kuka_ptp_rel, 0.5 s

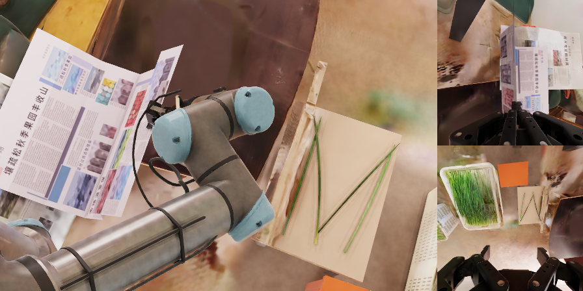R joints 46 -126 111 -95 -69 -42, 380 -329 598, 47 4 -88, -2 100 3, 88. L joints 60 -86 119 -94 -61 -45, 420 334 317, -12 63 -77, -9 76 64, 2. Camera 163 53 1363, 25 13 -96, 46 -89 0

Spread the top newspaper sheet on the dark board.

L: PTP_REL {A1 2.67, A2 -11.58, A3 -10.78, A4 13.57, A5 -4.62, A6 7.25}
L: GRIP(0.3)
